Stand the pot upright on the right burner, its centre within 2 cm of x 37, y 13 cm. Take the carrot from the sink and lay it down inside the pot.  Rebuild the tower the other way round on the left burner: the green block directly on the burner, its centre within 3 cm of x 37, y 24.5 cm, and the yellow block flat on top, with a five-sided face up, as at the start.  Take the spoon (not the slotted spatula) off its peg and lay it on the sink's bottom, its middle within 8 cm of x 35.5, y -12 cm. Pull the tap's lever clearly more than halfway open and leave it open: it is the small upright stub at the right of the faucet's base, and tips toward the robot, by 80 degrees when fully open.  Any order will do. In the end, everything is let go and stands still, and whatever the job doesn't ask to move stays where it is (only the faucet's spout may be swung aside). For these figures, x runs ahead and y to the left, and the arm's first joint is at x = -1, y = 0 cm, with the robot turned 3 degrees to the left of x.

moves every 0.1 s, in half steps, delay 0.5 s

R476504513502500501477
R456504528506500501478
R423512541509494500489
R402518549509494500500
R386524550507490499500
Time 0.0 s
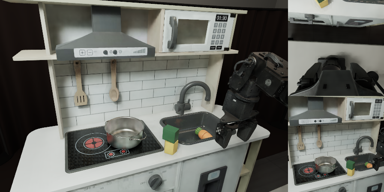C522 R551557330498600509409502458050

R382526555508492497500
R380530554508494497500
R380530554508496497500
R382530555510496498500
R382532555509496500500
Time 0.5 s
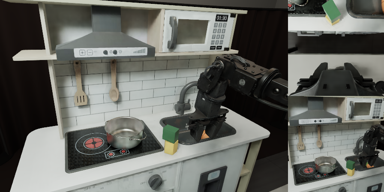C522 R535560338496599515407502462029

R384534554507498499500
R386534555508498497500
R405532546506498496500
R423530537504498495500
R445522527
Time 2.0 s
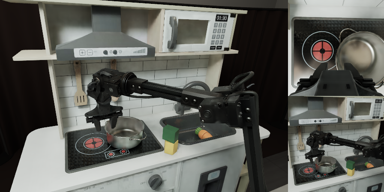C522 R478572365495595530407506464029

R504520511
R504542520
R503546521
R503544517
R506532516
R505528513
R502518510500502500471
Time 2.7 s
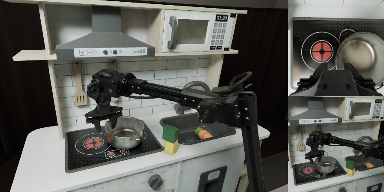C522 R477573365495595531407507463029

R503508508500502500471
R504504506500502500486
R503504504500502500493
R503504504499502502493
R502502505499502502493
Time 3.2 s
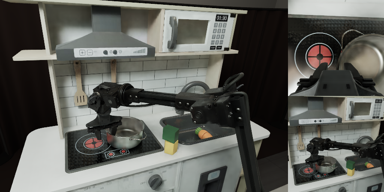C522 R477581368495595531408507463021

R499478502501500503493
R498454499500500504493
R499454497
R499462497
R499474497
R499482497
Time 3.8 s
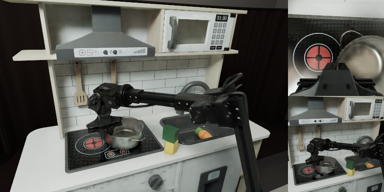C522 R477582368496595531408508462007

R500488496
R500488496
R500486496
R500486496
R499490497
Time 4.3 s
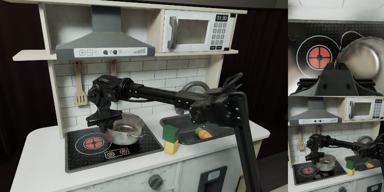C522 R477577369496595531407508464007

R499494497
R500496500
hold
hold
hold
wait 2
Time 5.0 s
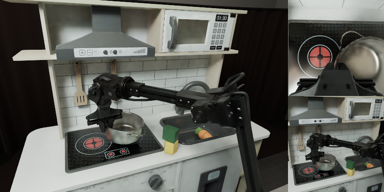C522 R477576368495595531407507464007

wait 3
R511506523
R522512543
R525528540501502498494
R521546530499504497494
R509546513
R505540504
R503526504501502498522
R502516505501502498522
R503514504499500497515
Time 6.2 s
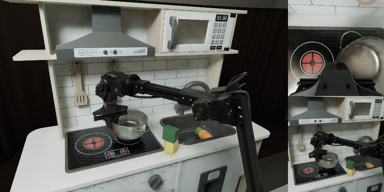C522 R481576374494595531407506464006

R503514504
R503514504
R503512504
R501512503
R501508503
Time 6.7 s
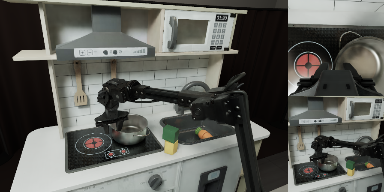C522 R481580374494595531407507463027

R500504500
hold
hold
R496468489501498503500
R493436477
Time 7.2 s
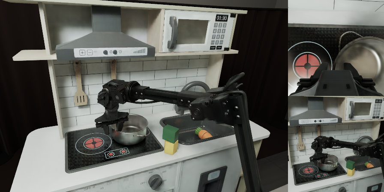C522 R481581375495595531407507463027

R506434478499498502522
R515430487502498505522
R547458500502498505511
R574478512502498505500
R606480528503500508500
R626476537503500508500
R633478536505502509500
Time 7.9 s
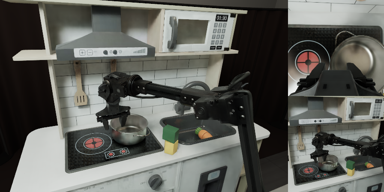C522 R484573373496595531407508463047

R633486536505504509500
R632500535505504509500
R631510537505502509500
R629530536503504508500
R627548535501506507500
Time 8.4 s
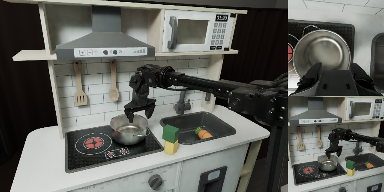C522 R505571378492595531410506458048

R623552531499504506500
R618554531499504506500
R603548530502506505500
R588538528502506505500
R561526520
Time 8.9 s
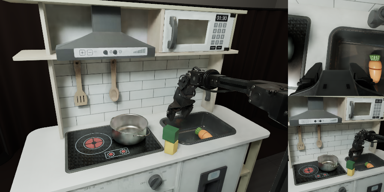C522 R536575388486593534411503454048

R542518513500502504500
R518506508
R506500505
R498496504
R496496505
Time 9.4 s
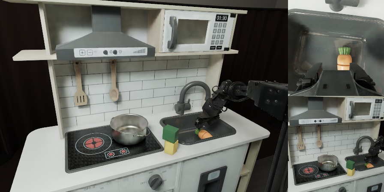C522 R561587395482592535411501454048

R496496503
R498496504
R498496504
hold
hold
hold
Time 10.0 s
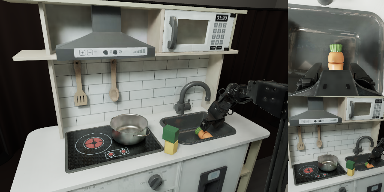C522 R565589396481592535411500454048

R491524500
R484552497497498501500
R483560499496498500500
R488558501
R488544503
R488534501
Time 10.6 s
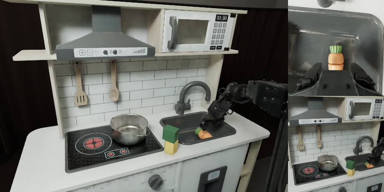C522 R565588397481591537411500454048

R490520498496498500471
R493510497496498500471
R493506497497498501484
R494506495497496501486
R494506495497498501486
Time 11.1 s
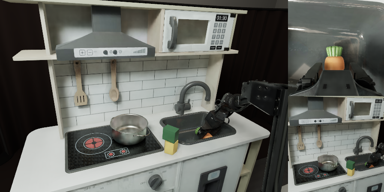C522 R564600399482591537410500455048

R493504497497498501486
R498472499500500500490
R504440500503502499490
R495420496501496498490
R492402494504492497490
